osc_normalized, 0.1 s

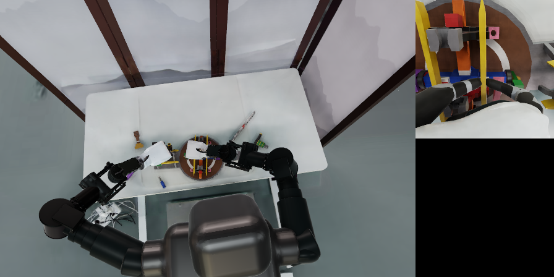R 402 71 68, 0 -1 -100, 11 99 -1, 4, tips -28 137 180, -33 160 188, -34 130 137, -57 133 135, -75 133 133. L 373 183 174, -1 -15 -99, 29 -95 14, 20, tips 46 131 180, 53 167 189, 48 129 136, 70 130 131, 89 132 128. Camera 40 19 1244, 36 -2 -93, -8 -100 -2

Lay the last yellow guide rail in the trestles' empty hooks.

[-0.001, 0.004, 0.007, 0.005, -0.001, 0.001, 1.00, 0.000, 0.000, 0.000, 0.000, 0.000, 0.000, 0.000, 0.000, 0.000, 0.000, 0.000, 0.000, 0.000, 0.000, 0.000, 0.000, 0.000, 0.000, 0.000, 0.000, 0.000, 0.50, 0.000, 0.000, 0.000, 0.000, 0.000, 0.000, 0.000, 0.000, 0.000, 0.000, 0.000, 0.000, 0.000, 0.000, 0.000]
